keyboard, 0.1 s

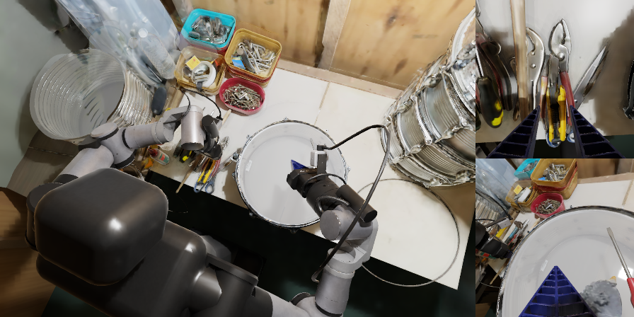R 54 862 211, -39 56 73, 89 43 15, 0. L -246 1025 285, 0 100 -1, 90 0 -44, 43. Camera 1078, -13 96 25, 99 14 0

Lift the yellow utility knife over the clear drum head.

L> f2 w1 x1
